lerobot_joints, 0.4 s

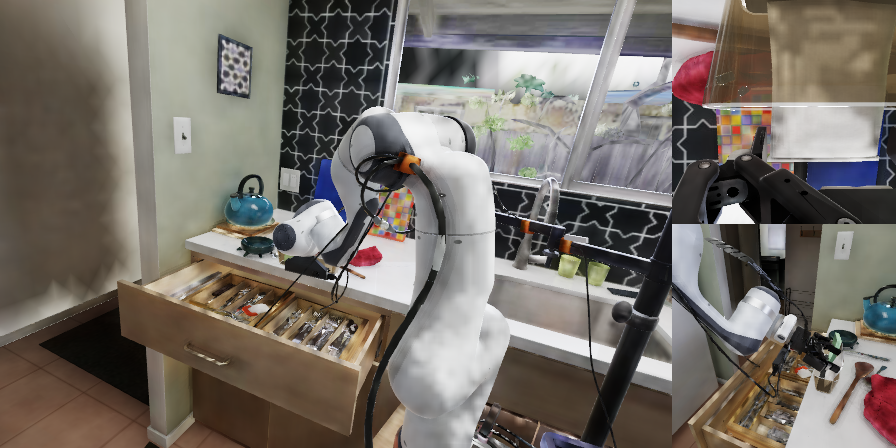R joints -7 11 -16 -125 -104 136 136, 567 -369 87, 31 -88 -36, 95 33 0, 86. Camera -108 482 490, 58 -77 -28, -77 -62 11
{"j1.pos": -7.0, "j2.pos": 11.4, "j3.pos": -15.7, "j4.pos": -125.1, "j5.pos": -104.4, "j6.pos": 136.3, "j7.pos": 136.1, "grip.pos": 98}

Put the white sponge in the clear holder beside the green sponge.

{"j1.pos": -6.9, "j2.pos": 11.2, "j3.pos": -15.6, "j4.pos": -125.1, "j5.pos": -104.2, "j6.pos": 136.1, "j7.pos": 135.9, "grip.pos": 98}
